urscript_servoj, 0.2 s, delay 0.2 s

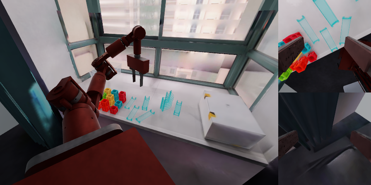R joints 113 -77 -85 -78 17 53 -9, 613 -404 -99, 76 1 -65, 1 -100 0, 94. L joints -21 28 -12 -80 -95 121 -28, 415 621 231, 1 0 -100, 13 -99 0, 69. Torso joints 480. Base. Head 58 33. Camera 78 45 589, 43 71 -55, 86 -52 0
servoj([1.9637, -1.3499, -1.4909, -1.3671, 0.3012, 0.9251, -0.1646]) # right
rq_move(0) # right
servoj([-0.3675, 0.4887, -0.2116, -1.4018, -1.6594, 2.1183, -0.4952]) # left
rq_move(67) # left
set_torso([0.480])
set_base([0.000, 0.000, 0.0000])
set_head([1.0190, 0.5731])

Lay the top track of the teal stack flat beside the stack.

halt
